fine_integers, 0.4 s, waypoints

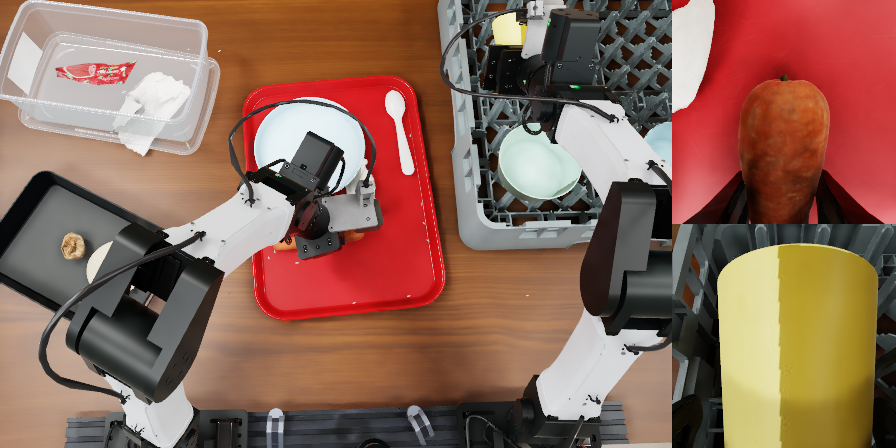R 549 -275 121, 74 0 -67, -1 -100 0, 82. L 298 22 25, 6 -34 -94, -99 -16 -1, 33. Camera 43 32 891, 30 -2 -95, -3 -100 1
54936,-27541,12073,28727,-132,12700,8169,29787,2173,2458,22031,-18725,3980,3312

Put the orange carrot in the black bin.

53863,-26482,20504,27705,436,14600,8166,31121,2231,10036,21796,-18693,7029,0
